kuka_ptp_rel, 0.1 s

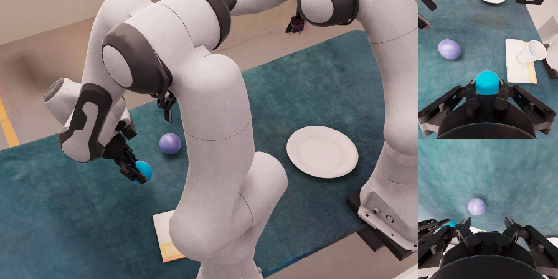R joints 22 35 6 -100 22 114 -31, 478 96 98, -45 21 -87, -4 -98 -21, 85. L joints 14 12 1 -142 -27 128 92, 374 285 80, -25 -43 -87, -96 22 17, 50. Camera -459 564 1118, 59 -35 -73, -51 -86 0

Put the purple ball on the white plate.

R: PTP_REL {A1 0.30, A2 1.07, A3 0.01, A4 1.99, A5 -0.41, A6 -1.10, A7 1.22}
R: GRIP(85.0)
L: GRIP(10.2)
